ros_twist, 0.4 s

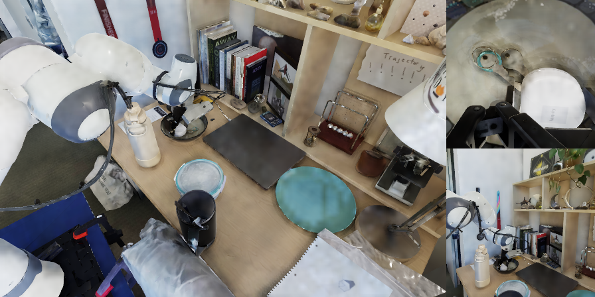R 633 269 33, -11 17 -98, -98 -17 8, 74. Camera 273 -454 744, 44 53 -72, 77 -64 0

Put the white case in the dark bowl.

twist: {linear: {x: 0.000, y: 0.000, z: 0.001}, angular: {x: 0.00, y: 0.00, z: 0.00}}
gripper: {position: 0.073}
